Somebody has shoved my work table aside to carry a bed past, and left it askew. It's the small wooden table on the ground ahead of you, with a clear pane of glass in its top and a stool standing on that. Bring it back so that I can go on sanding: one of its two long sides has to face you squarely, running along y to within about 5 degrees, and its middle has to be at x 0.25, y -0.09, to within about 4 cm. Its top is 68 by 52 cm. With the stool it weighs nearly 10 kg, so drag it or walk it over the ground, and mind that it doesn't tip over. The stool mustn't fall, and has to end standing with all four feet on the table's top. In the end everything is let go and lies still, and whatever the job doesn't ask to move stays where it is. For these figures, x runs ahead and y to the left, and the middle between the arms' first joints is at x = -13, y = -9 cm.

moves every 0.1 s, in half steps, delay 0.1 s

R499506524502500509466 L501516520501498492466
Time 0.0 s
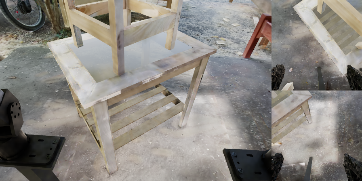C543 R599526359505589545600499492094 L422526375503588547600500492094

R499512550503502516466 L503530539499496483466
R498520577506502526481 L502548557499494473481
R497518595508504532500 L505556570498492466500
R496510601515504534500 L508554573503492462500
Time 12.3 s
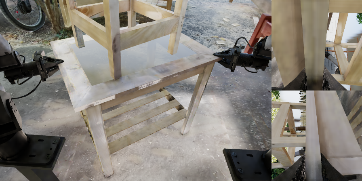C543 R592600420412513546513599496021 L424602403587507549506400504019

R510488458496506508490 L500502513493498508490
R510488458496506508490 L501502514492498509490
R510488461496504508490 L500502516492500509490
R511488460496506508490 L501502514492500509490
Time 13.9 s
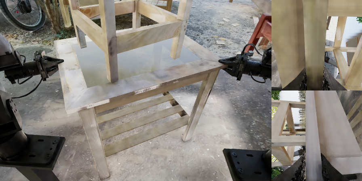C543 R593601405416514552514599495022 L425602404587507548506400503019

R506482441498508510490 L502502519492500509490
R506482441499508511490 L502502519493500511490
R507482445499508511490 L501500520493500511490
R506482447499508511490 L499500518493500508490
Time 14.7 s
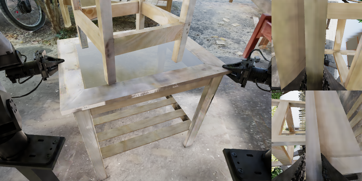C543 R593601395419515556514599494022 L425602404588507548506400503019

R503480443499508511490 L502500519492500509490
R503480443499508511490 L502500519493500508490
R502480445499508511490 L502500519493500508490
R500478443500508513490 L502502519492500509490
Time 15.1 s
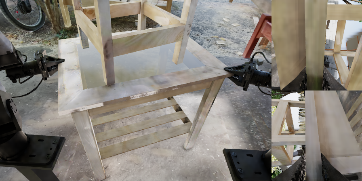C543 R593601391420515558514599494022 L425602405588507547506400503019

R499478442500508513490 L502502519492500509490
R499478442500508513490 L502502519492500509490
R499478442500508513490 L501500517492500509490
R498478443500508513490 L501500517493500508490
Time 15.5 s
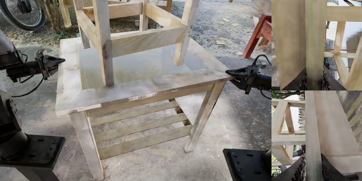C543 R593601386422516560514599493023 L426602405588507547506400503019

R496478441500508513490 L500500516493498508490
R495478443501510514490 L500500513495498507490
R493478441501510514490 L500500513494498505490
R493476444501510514490 L499500511494498505490
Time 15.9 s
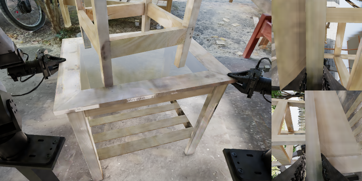C543 R592601381424516563515599493023 L426602406588508546507400503020

R494476445501508514490 L500500510494498505490
R495476453503508513490 L499500508494498505490
R495476455503506513490 L499500508494498505490
R502478470503504513490 L505500503494500505490
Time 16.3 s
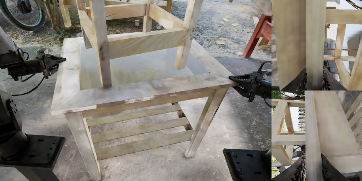C543 R592601377426516565514599492023 L426602407588508546508400503020

R509478485503502513490 L508500501494500505490
R512480493503502513490 L513500500494502505490
R511482491501502514490 L513500500494502505490
R515482496503502513490 L514500499494502505490
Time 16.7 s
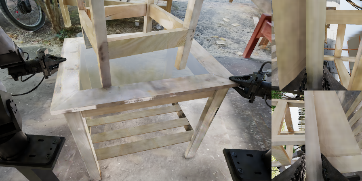C543 R592601376426516565514599491023 L426602407588508546508400503020

R518484501503502513490 L517500496494502505490
R521484504503502513490 L519500495494504505490
R523484510504504512490 L523500494494504505490
R527486514504504512490 L525500493494504505490
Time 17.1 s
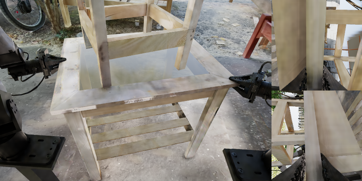C543 R592601376425516565513599490023 L426602407588508546508400503020

R527486514506504511490 L525500493494504505490
R528486513506504511490 L525500493494504505490
R527486514505504509490 L525500493494504505490
R527486514506504508490 L525500493494504505490
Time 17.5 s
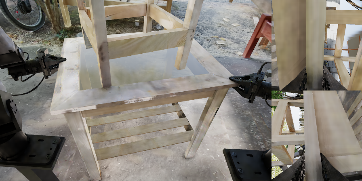C543 R592601376425515564511599490022 L426602407588508546508400503020

R527486514505504506490 L525500493494504505490
R527486514505504506490 L525500493494504505490
R527486514505504506490 L525500493494504505490
R527486514507504505490 L525500493494504505490
R527486514505504503490 L525500493494504505490
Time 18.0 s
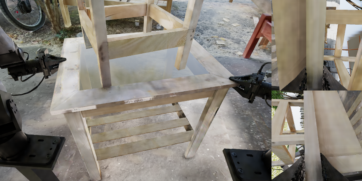C543 R592601376425514564510599490022 L426602407588508546508400503020

R527486514505504503490 L525500493494504505490
R527486514505506503490 L525500493494504505490
R527486514505506503490 L525500493494504505490
R526486513505506503490 L525500493494504505490
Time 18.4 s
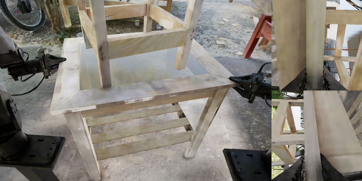C543 R592601376424513564509599490022 L426602407588508546508400503020

R526486513505506503490 L525500493494504505490
R526486513505506503490 L525500493494504505490
R526486513504504502490 L525500493494504505490
R526488513504504502490 L525500493494504505490
